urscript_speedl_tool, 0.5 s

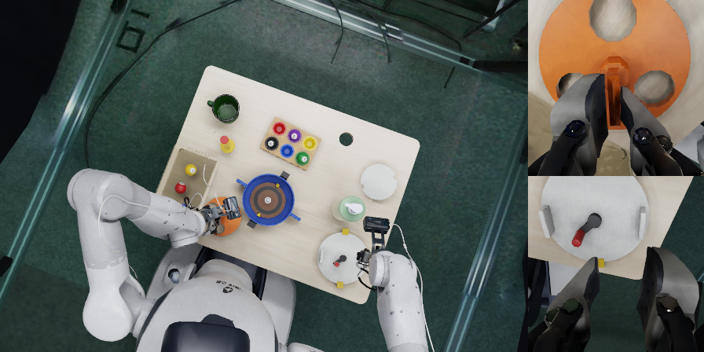R 314 1346 -125, 1 100 10, 99 1 -12, 29. L -152 1482 -18, 33 94 11, 30 0 -95, 8. Camera 1535, 0 100 8, 100 0 0

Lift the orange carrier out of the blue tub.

speedl(in_tool([0.069, -0.072, -0.075, 0.00, 0.09, 0.00]), a=5) # right
rq_move(194) # right
speedl(in_tool([-0.002, 0.000, 0.006, 0.00, 0.01, 0.00]), a=5) # left
rq_move(185) # left
